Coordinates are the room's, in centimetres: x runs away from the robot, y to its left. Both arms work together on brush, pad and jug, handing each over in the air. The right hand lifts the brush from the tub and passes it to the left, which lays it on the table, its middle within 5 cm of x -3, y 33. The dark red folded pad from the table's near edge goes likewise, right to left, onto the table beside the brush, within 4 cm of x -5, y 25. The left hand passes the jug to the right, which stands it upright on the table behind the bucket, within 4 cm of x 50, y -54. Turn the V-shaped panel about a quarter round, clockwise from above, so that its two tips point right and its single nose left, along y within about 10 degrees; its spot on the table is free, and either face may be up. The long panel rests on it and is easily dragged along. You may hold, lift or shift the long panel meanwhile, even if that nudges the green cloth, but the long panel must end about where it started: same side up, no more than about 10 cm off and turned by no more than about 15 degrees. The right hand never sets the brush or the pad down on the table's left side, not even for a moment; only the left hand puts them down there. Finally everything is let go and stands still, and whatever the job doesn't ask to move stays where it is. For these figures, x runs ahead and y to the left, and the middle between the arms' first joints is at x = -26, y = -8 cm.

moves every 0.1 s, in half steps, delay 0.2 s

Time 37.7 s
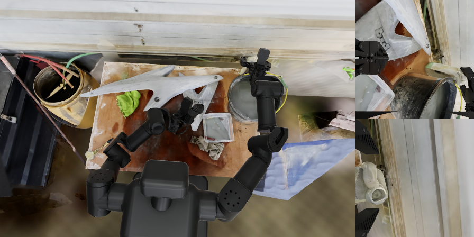C573 R613772425516560579598500480108e592723290 L537791358556562555577484438000e429771284

R428424458495472472500
R400460454491462467500
R398480454489462463500
R396490453489460463500e509496492
R394488456488460464500e500494500
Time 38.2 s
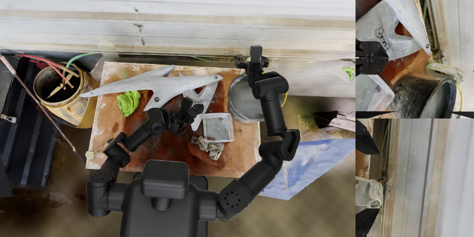C573 R597755415511561578598481500108e600718284 L537791358556562555577484438000e429771284

R405496461487460466500
R410500467487460466500
R428514474484458469493
R443522481483458470493
R469534490482460472486
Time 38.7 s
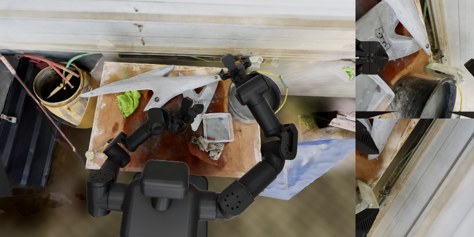C573 R573756405503568573581456538107e601715284 L537791358556562555577484438000e429771284

R480542496479458472489
R493548499479458472485
R494550501479460472489
R496552502478460474486
R493552502478460474490
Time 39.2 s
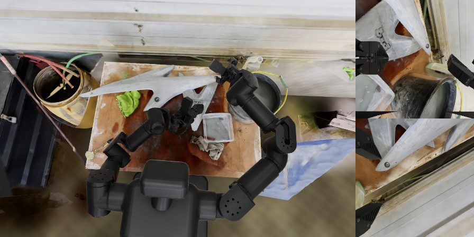C573 R565767403495581559548450572090e598707287 L537791358556562555577484438000e429771284

R497546503479464475487
R495544503479466478491
R496534505484472482490
R499530504487478484493
R500520503492484488494e479512513
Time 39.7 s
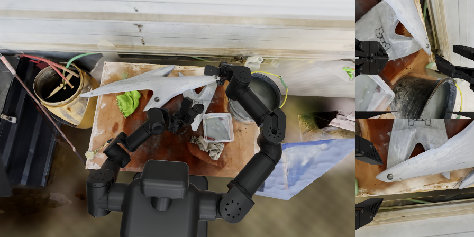C573 R562779403496592540509461591073e590705294 L537791358556562555577484438000e429771284

R500514503495488493500e485512508
R497508500498494499500
hold
hold
hold
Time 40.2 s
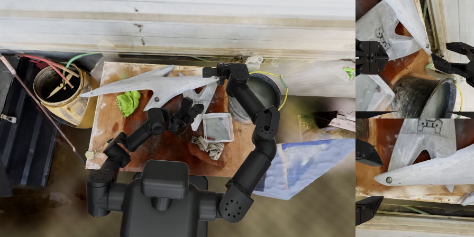C573 R562784403498594534496466594066e586707297 L537791358556562555577484438000e429771284

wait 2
R501516506 L516506506497496497500
R502534510 L532512511493494496500
R497566513497500500500 L563518518485488493500
R496586517 L579524527484484492500e572476520
R494586516 L584532528482484493500e554454545
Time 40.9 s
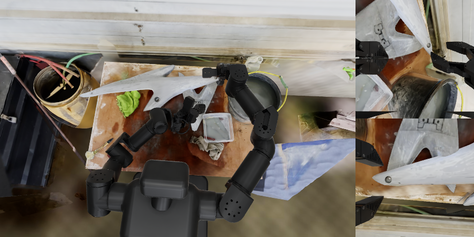C573 R562788405498594535496465594066e584709298 L541793360556563554579480442000e433770285

R497576513 L575544531484486494500
R498552512 L548550527491490498500
R498538509 L522558521
R498518506 L508548509
R496508502 L502534507
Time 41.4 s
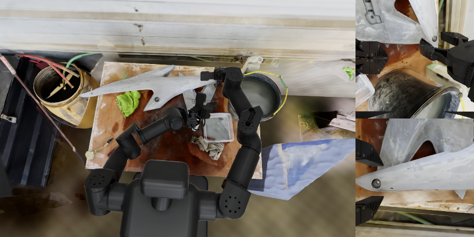C573 R562804409499594534496466594066e573718302 L558803365554567551583467455000e444760294

R497500500502502501460 L503514503
R494500501502500501460
R496500499499500502460
R499498502500500500464
R497498500500500500464
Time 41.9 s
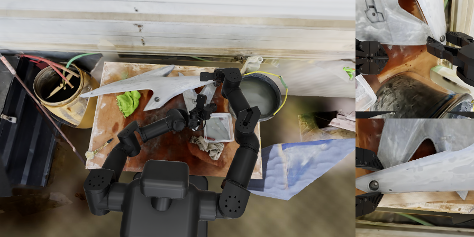C573 R562806409499594534496466594046e572720302 L559809366553567552583469454000e445757296

R497498500500500500464
hold
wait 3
R498482499498500499490
R498466496495500496490
R497442495496498492490
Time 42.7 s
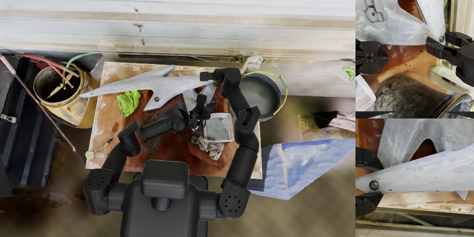C573 R561806409499594534496466594046e571719302 L559809367553567552583469455000e445757297

R495428493495498491490
R495418493493498489490 L482500500e477494512
R495416493495498488490 L463500501e456496513
R494426495495498488490 L438502506
R494436495495498491490 L431502502
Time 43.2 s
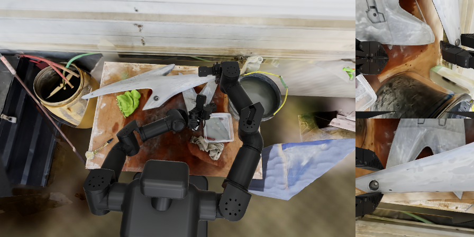C573 R561791406507596528494472596046e573711303 L558808366554567552583468455000e442757297

R496454499497500495490 L429504498
R497466500498500496490 L432506498
R497484500 L447508498
R499494502 L460508498
L478484492497500500523
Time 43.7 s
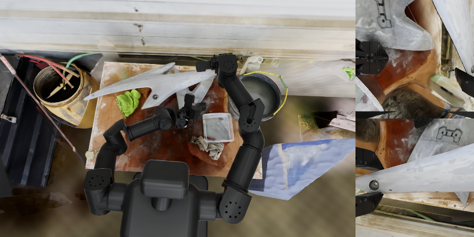C573 R560779405512596524492477597046e571704303 L542808367553566552583469454000e428757298

L486462489497500503523
L468458479490492518540
L445470470482486532540
L435480469478486536540
L433490471477484538540
